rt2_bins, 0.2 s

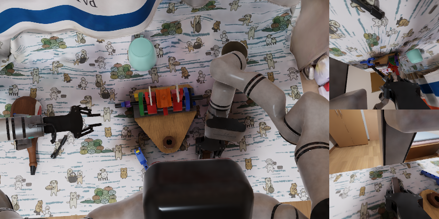R 145 -105 31, -64 13 -76, 19 98 0, 34. L 259 210 148, 12 -91 -41, 98 3 21, 22. Camera 109 28 964, 20 -1 -98, -7 -100 0

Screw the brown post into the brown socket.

0 127 128 126 128 128 128 118 128 128 128 128 128 128 169
